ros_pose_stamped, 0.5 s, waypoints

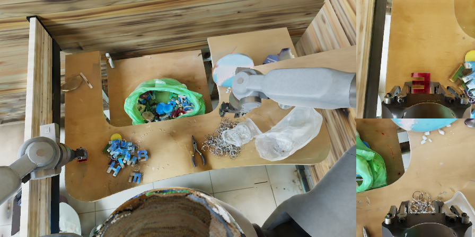R 407 -230 120, 6 0 -100, -12 -99 0, 47. L 290 346 109, 18 2 -98, 14 -99 0, 36. Camera 94 -8 1001, 34 -2 -94, -7 -100 0
right_pose: {position: {x: 0.4073, y: -0.2305, z: 0.1197}, orientation: {x: -0.998, y: 0.060, z: -0.028, w: 0.001}}
right_gripper: {position: 0.0470}
left_pose: {position: {x: 0.2896, y: 0.3464, z: 0.1090}, orientation: {x: -0.994, y: -0.070, z: -0.089, w: 0.006}}
left_gripper: {position: 0.0362}

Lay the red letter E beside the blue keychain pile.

right_pose: {position: {x: 0.4097, y: -0.2325, z: 0.0976}, orientation: {x: -0.998, y: 0.060, z: -0.030, w: 0.000}}
right_gripper: {position: 0.0481}
left_pose: {position: {x: 0.2896, y: 0.3455, z: 0.0966}, orientation: {x: -0.994, y: -0.069, z: -0.089, w: 0.004}}
left_gripper: {position: 0.0253}
